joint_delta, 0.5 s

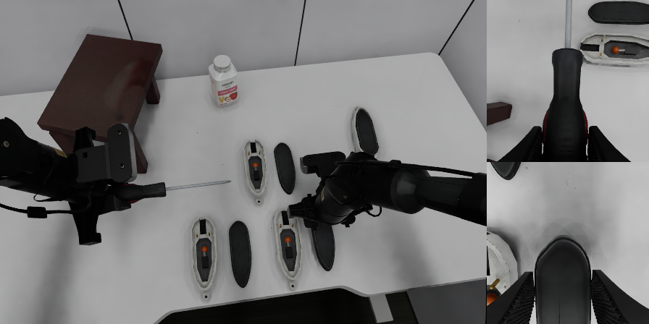R joints 32 104 -51 -8 37 40, 278 -149 45, 15 0 -99, -2 -100 0, 40. L joints -12 81 -62 -18 60 84, 291 189 199, 21 -33 -92, -98 -7 -19, 32. Camera 29 29 693, 52 -6 -86, -11 -99 0

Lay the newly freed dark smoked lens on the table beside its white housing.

R497535520490458506495 L500500500500500500486
